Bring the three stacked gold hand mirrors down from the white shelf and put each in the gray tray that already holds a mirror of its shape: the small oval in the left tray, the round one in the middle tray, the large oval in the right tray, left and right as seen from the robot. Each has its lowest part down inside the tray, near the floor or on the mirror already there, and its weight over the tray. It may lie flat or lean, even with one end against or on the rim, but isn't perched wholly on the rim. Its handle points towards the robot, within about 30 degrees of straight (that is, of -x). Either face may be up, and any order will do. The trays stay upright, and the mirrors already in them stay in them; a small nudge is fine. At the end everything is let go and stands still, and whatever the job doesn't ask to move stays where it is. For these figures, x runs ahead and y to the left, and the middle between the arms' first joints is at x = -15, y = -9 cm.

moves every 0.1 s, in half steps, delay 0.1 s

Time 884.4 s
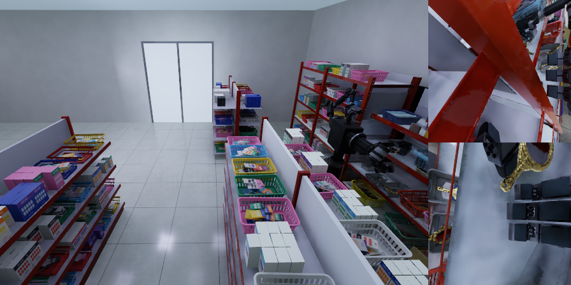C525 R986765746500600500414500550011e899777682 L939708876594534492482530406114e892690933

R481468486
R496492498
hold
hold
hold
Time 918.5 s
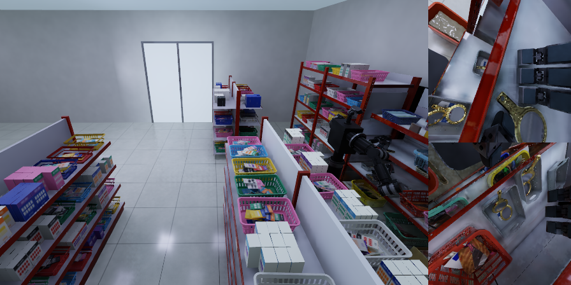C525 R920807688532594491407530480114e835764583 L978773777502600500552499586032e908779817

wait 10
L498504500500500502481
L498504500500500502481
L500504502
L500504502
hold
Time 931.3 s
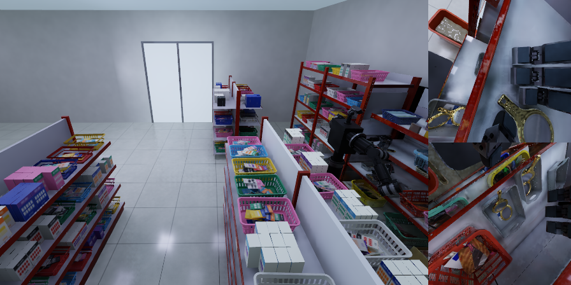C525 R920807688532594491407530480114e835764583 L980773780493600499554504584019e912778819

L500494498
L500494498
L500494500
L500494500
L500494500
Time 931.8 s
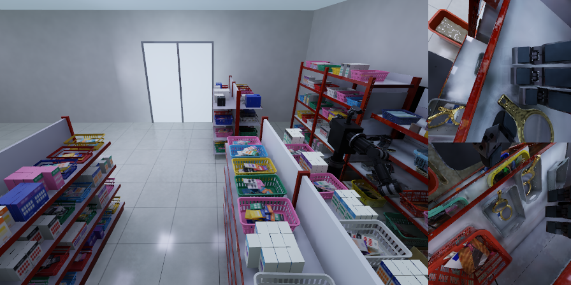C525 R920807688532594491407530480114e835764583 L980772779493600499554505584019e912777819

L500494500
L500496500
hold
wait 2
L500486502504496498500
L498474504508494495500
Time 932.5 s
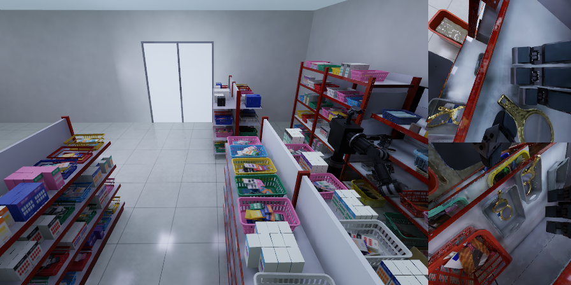C525 R920807688532594491407530480114e835764583 L980770780493600499554504584019e912776818

L489466513515488489500
L480466520521482486500
L464468523525478486500
L450470529527478485500
L427474533525480488500
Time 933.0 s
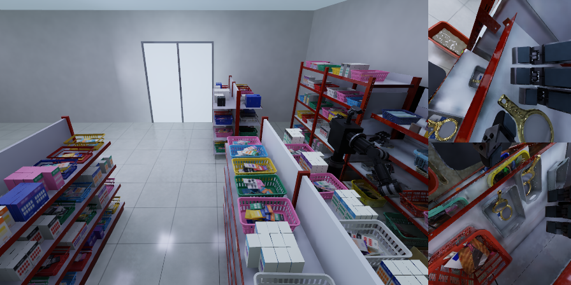C525 R920807688532594491407530480114e835764583 L974762784502599516540484590019e912773813

L411478534523482490500
L405484533520484494500e451520487
L405490533516486497500e441526489
L403500533514490503500
L403508535515490507500
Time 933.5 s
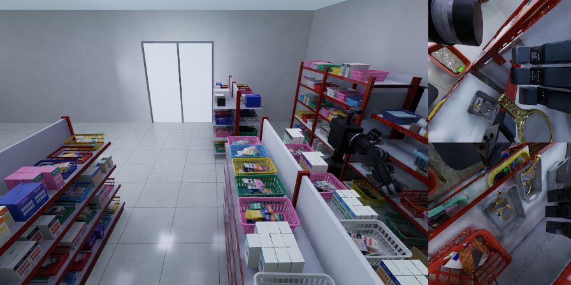C525 R920807688532594491407530480114e835764583 L951758794504593536525464590019e902776810

L415532532513494515500
L425552531512496525500e425538513
L452576525509500531500e426540521
L475594516505502536500
L491602511503502532500
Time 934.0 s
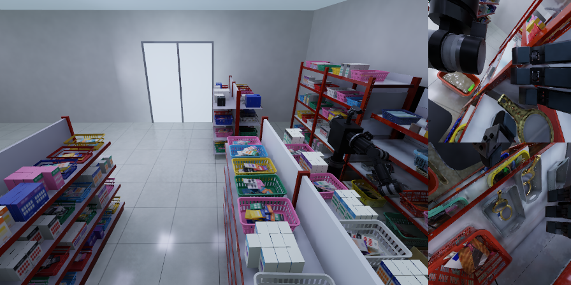C525 R920807688532594491407530480114e835764583 L933770801485588546530460587019e887783812

L498604504498502526500
L498604502496500522500
L498604500494498519500
L502604500491498515500e468516523
L504604500491496511500e472514521
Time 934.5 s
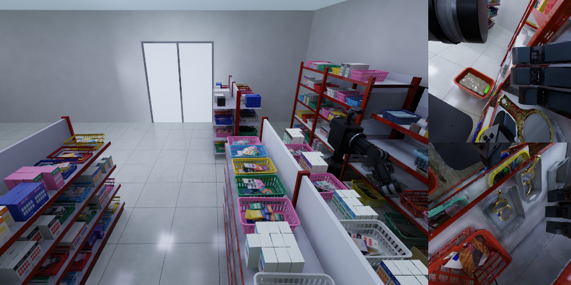C525 R920807688532594491407530480114e835764583 L932798801467585542538471588019e881789819

L514602505489494509500
L525600510489494507500
L548584522488494501500
L567568532488492499500
L582548537490492497500
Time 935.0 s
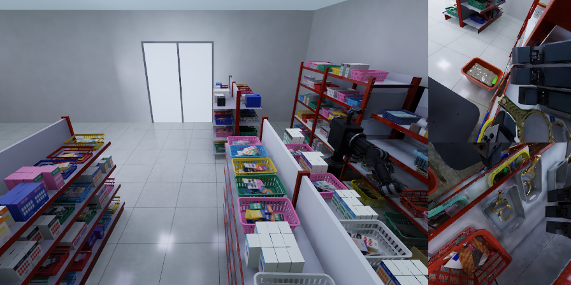C525 R920807688532594491407530480114e835764583 L940823804461587530534483592019e880792826

L588534540494494497500
L590524538
L587520532
L570518522502500502500
L556518515
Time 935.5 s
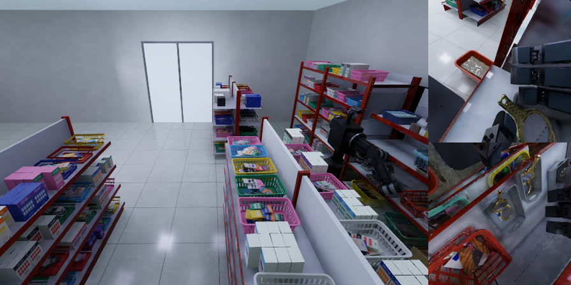C525 R920807688532594491407530480114e835764583 L962831813462589526531486594019e890793831

L529510507
L508502501
hold
hold
L520510502502504504500
L538520502506506503500
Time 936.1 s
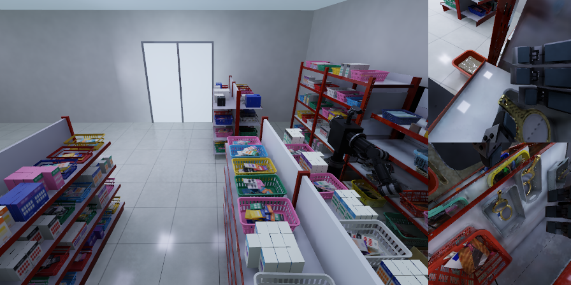C525 R920807688532594491407530480114e835764583 L968833814461588527532486594019e894792831

L544524500506506503500
L540526496506506503500
L532524495506506503500
L522520494506506501500
L514516495
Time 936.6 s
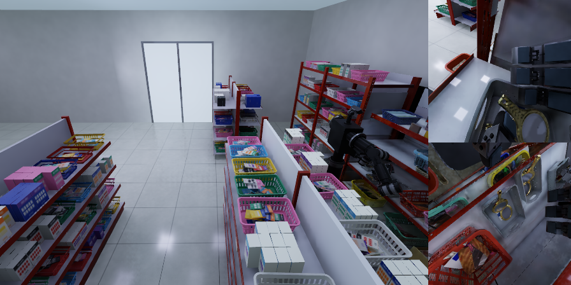C525 R920807688532594491407530480114e835764583 L978839814459585534537481591019e898789828

L508514497
L504508500
hold
hold
hold
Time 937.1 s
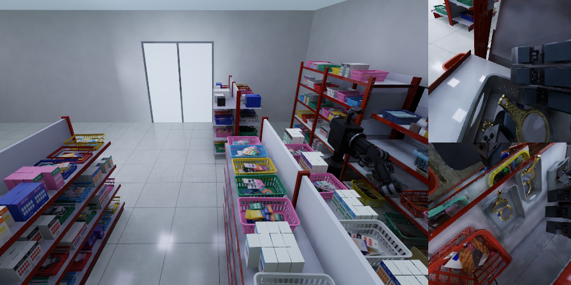C525 R920807688532594491407530480114e835764583 L979842814460585535538480590019e899788827

L500500500500500500520
L500500500500500500520
L500500500500500500505
hold
hold
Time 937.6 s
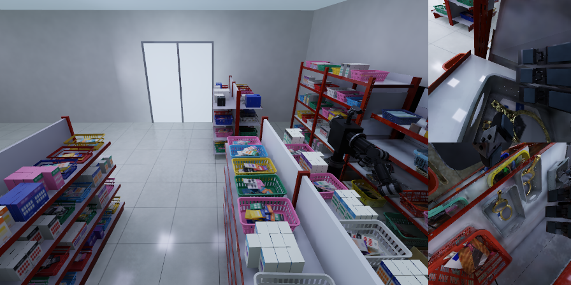C525 R920807688532594491407530480114e835764583 L979842814460585535538480590037e899788827

hold
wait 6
L492486501498498498500
L484474501496496498500
L462464504491494495500
L444460505489490493500
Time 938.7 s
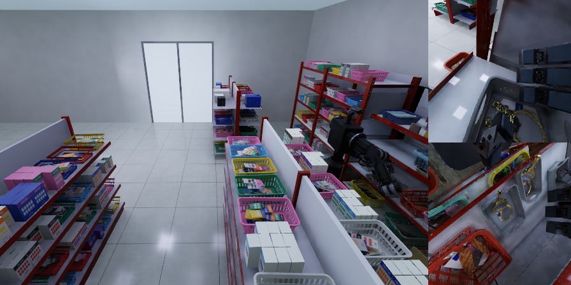C525 R920807688532594491407530480114e835764583 L977837813461586532536482592037e897789828

L423464495491492493500
L408466487491494495500
L401472475496498500500
L401476469502500504500
L415478468504504504500
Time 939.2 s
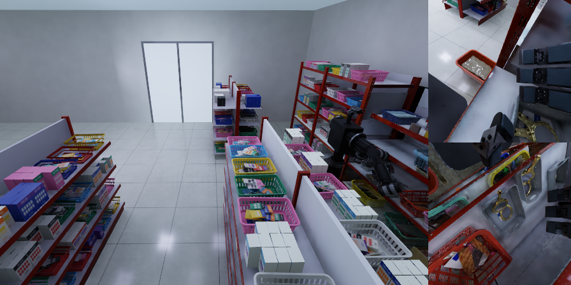C525 R920807688532594491407530480114e835764583 L955828810462589525530486594037e887793830

L427476471506504503500
L460486484
L487496493
hold
hold
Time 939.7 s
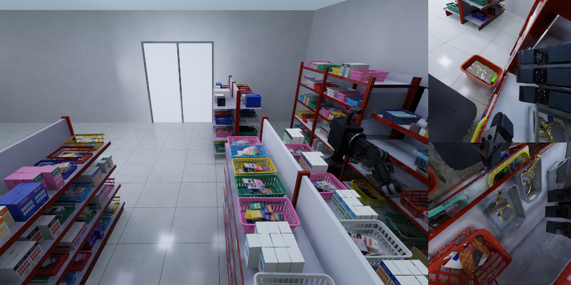C525 R920807688532594491407530480114e835764583 L943825805461588529533484593037e881793827

hold
hold
hold
hold
hold
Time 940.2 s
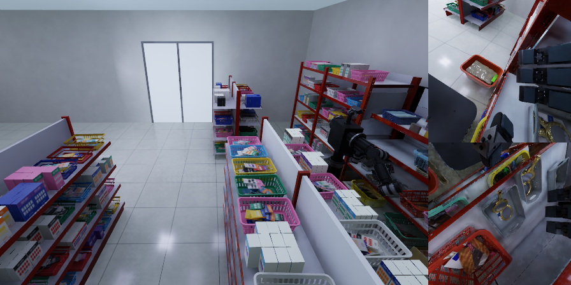C525 R920807689532594491407530480114e835764583 L943825805461588529533484593037e881793827

hold
hold
hold
hold
hold
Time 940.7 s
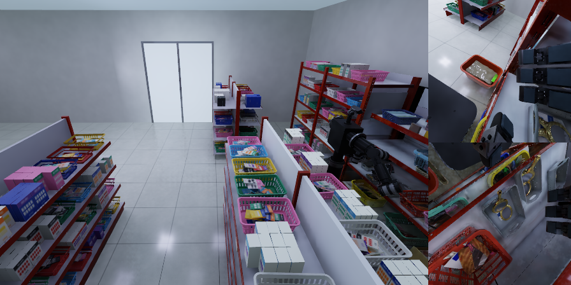C525 R920807689532594491407530480114e835764583 L943825805461588529533484593037e881793827

done
